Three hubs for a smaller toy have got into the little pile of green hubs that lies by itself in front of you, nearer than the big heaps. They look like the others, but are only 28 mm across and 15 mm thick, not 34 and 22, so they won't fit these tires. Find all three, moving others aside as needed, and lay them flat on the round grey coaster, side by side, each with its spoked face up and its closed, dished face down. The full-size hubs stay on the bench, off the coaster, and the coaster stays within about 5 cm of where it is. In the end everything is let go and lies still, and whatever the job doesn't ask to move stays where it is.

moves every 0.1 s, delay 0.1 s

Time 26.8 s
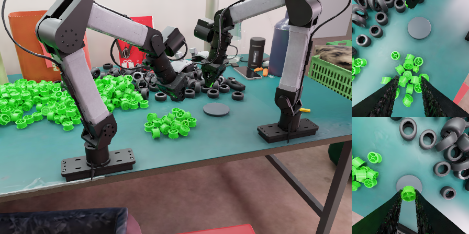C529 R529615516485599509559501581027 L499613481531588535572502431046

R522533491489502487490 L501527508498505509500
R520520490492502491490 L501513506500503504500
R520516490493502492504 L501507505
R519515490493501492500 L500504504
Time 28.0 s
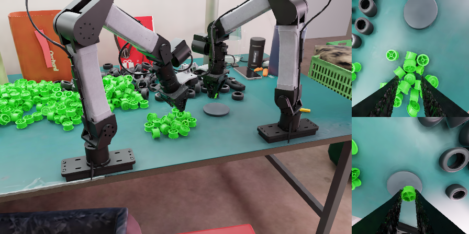C529 R534625515498600501561500579027 L499622482524592532567508426046

R503500496
R501500498
hold
hold
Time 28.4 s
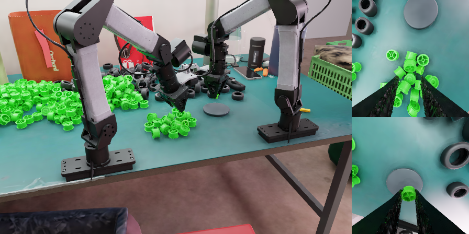C529 R535625514500600500561501579027 L499622482524592532567508426046

hold
hold
R499500500500500501504
R499500500500500501490
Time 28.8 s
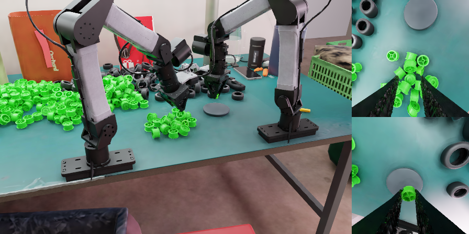C529 R535625514500600499561501579027 L499622482524592532567508426046

R498504501500500501493
R496508503500500501493
R496515504500500501493
R495521505
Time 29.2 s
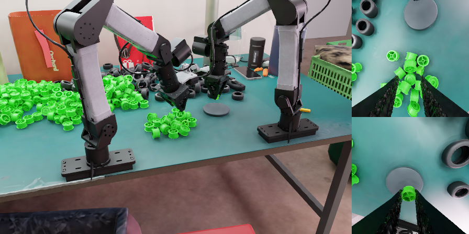C529 R536626513501600498561501579027 L499622483524592532567508426046

R494519505
R493514506502500503490
R491507507503500504490
R491503508503500504490
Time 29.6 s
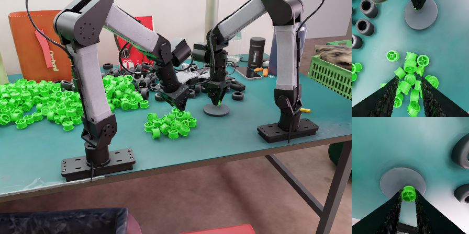C529 R537632513503600497561501579027 L499622483524592532567508426046

R492502507502500503490
R492502506502500503490
R493501506502500503490
R492501506502500503490
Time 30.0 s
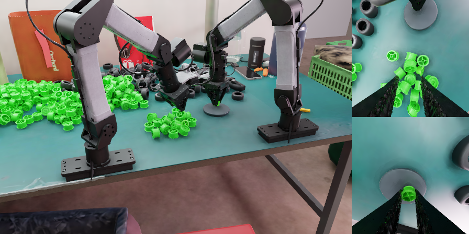C529 R537632513503600497561501579027 L499622483524592532567508426046

R493500505502500503490
R495500504501500502504
R496499503501500502490
R498499502501500501493
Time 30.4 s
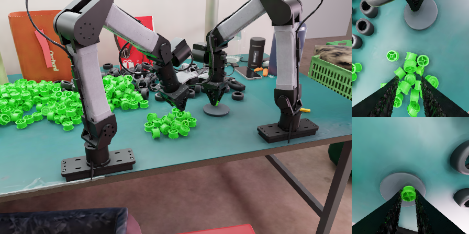C529 R535633514501600499561500579027 L499622483524592532567508426046

R499499501500500501493
R500499501500500500493
hold
hold
R500499500500500500514
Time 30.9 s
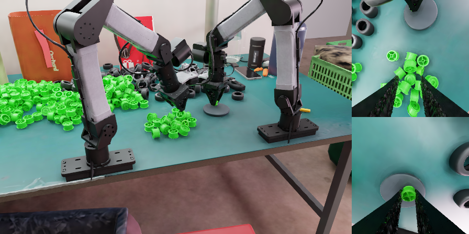C529 R535633514501600499561500579027 L499622483524592532567508426046

R500499500500500500511
R500499500500500500507
hold
hold
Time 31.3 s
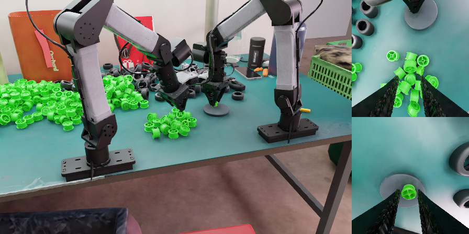C529 R535632514501600499561500579038 L499622483524592532567508426046

hold
R501489499 L501503502
R502479498501500501500 L504505504
R499466501504501506500 L506510507501500499500
R497454504506502511500 L509514510
R493440510514504521500 L510516512502500498500
R490432514519505530500 L509518511
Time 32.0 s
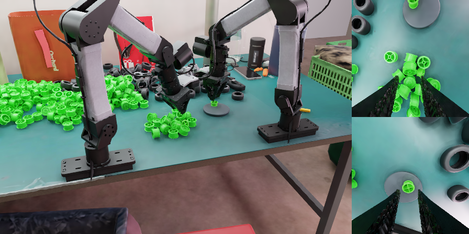C529 R534625516495600504562500579038 L501625484523592531567508426046

R492429514524506536505 L506515508
R494432514526506539505 L504511506
R494434515527506539507 L501507504
R493432516528506540500 L499507501
